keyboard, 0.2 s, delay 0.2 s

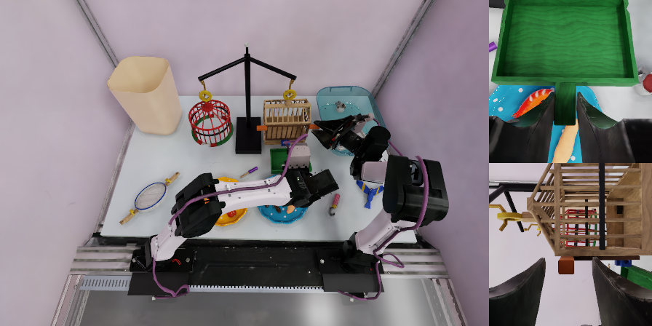R 233 645 526, -65 -1 76, 1 100 2, 45. L 144 729 388, 3 53 85, 100 -6 1, 20. Camera 849, -2 86 51, 100 3 0

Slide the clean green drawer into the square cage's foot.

L> x20
